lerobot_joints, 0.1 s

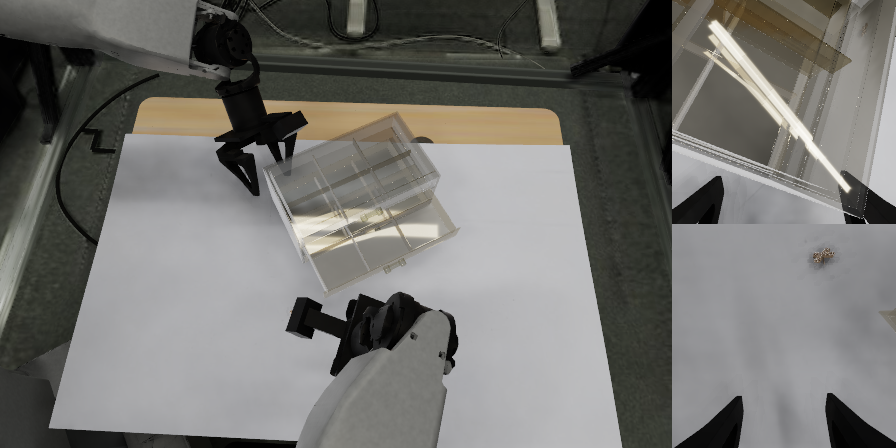R joints -40 -39 55 80 19 13 86, 570 -187 59, -20 22 -95, 73 68 0, 51. L joints 48 41 -73 -73 39 31 55, 595 109 51, -10 -67 -73, -89 -27 37, 71. Camera 508 -273 726, 19 35 -92, 86 -50 -2
{"right_j1.pos": -40.4, "right_j2.pos": -39.3, "right_j3.pos": 55.5, "right_j4.pos": 79.9, "right_j5.pos": 19.5, "right_j6.pos": 13.3, "right_j7.pos": 85.6, "right_grip.pos": 57, "left_j1.pos": 48.4, "left_j2.pos": 41.3, "left_j3.pos": -72.5, "left_j4.pos": -72.7, "left_j5.pos": 38.9, "left_j6.pos": 30.7, "left_j7.pos": 55.2, "left_grip.pos": 79}

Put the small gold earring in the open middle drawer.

{"right_j1.pos": -40.4, "right_j2.pos": -39.8, "right_j3.pos": 59.4, "right_j4.pos": 88.4, "right_j5.pos": 28.2, "right_j6.pos": 10.5, "right_j7.pos": 84.6, "right_grip.pos": 58, "left_j1.pos": 48.4, "left_j2.pos": 41.3, "left_j3.pos": -72.5, "left_j4.pos": -72.8, "left_j5.pos": 38.9, "left_j6.pos": 30.7, "left_j7.pos": 55.2, "left_grip.pos": 79}
